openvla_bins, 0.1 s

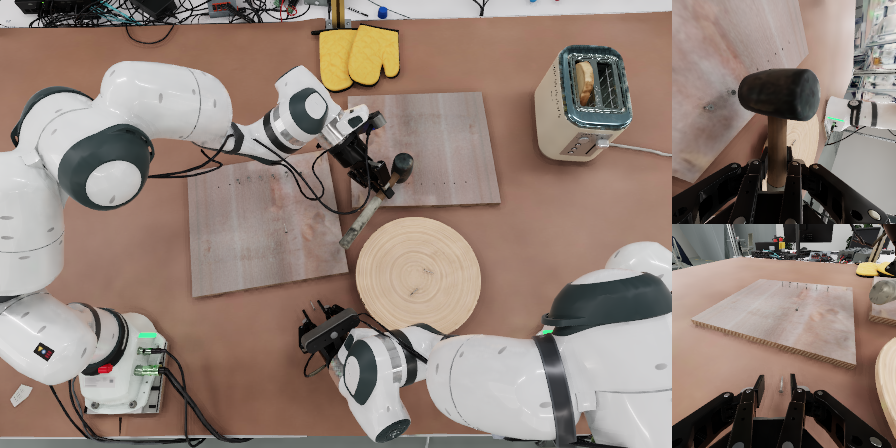R -53 204 998, -42 -44 79, 85 -50 18, 38. L 119 -74 1016, 64 68 35, 47 2 -88, 26. Camera 1034, -3 -35 -93

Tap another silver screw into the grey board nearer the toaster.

128 128 128 128 128 128 109 128 128 128 128 128 128 1
